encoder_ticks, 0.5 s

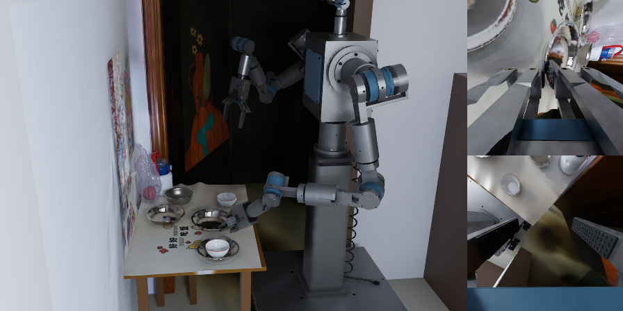R joints 135 -50 -94 -117 61 137 -6, 343 -398 289, 21 4 -98, 61 -79 10, 93. L joints -77 -89 118 -98 -31 46 -41, 427 73 25, 39 -68 -62, 31 -54 78, 7. Camera 569 1776 941, -10 -93 -34, -99 11 0
3585,1474,979,716,2745,3610,1981,93,1171,1031,3386,936,1693,2568,1584,7

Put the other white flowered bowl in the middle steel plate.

3585,1474,979,716,2745,3610,1981,93,1171,1030,3385,936,1697,2569,1582,19
